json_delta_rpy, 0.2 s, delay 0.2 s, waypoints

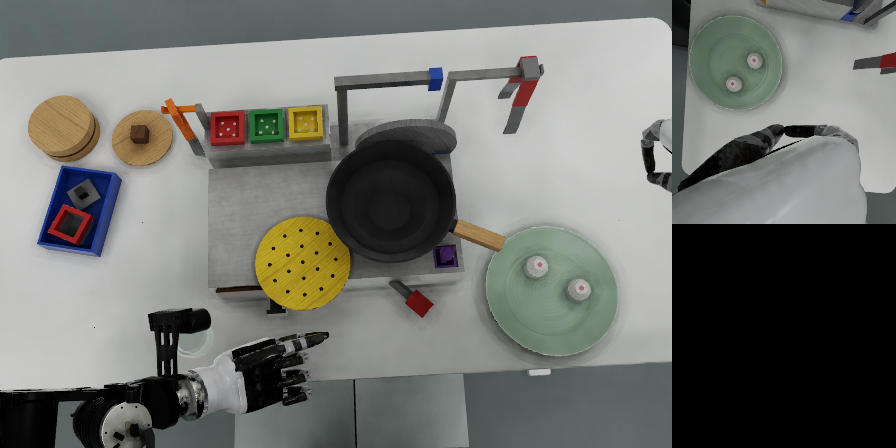R 394 -345 216, 6 19 -98, 98 16 9, 0, tips -1 134 189, -1 159 210, -15 120 159, -37 126 154, -58 132 150. L 248 32 104, 34 -92 17, 20 -11 -97, 30, tips 6 103 200, 7 168 213, 18 115 159, 40 119 155, 62 123 151. Camera 150 -4 866, 30 1 -95, -5 -100 -3

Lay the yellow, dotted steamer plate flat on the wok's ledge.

{"right": {"position": {"x": 0.2, "y": -0.2, "z": 0.4}, "thumb": {"thumb_x": 0.0, "thumb_y": -0.2, "thumb_z": 0.1}, "index": {"index_x": 0.0, "index_y": -0.3, "index_z": -0.1}, "little": {"little_x": 0.0, "little_y": 0.0, "little_z": -0.1}}, "left": {"position": {"x": 12.3, "y": 9.1, "z": -15.7}, "rotation": {"roll": -3.5, "pitch": 11.8, "yaw": 12.2}, "grip": 0.27}}
